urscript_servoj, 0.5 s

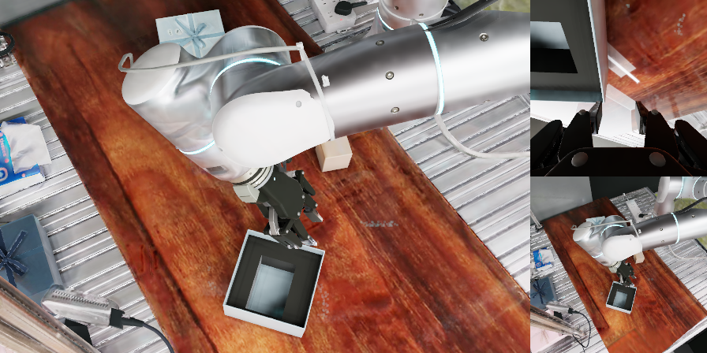R joints -116 58 105 90 73 -19 25, 378 290 104, -41 41 -82, -68 -73 -3, 40. Camera 630 549 998, -23 -39 -89, -89 46 2
servoj([-2.0292, 1.0151, 1.8241, 1.5786, 1.2754, -0.3373, 0.4304])
rq_move(149)

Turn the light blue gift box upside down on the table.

servoj([-2.4400, 1.2161, 1.9093, 1.2375, 1.4882, -0.7307, 0.4517])
rq_move(150)
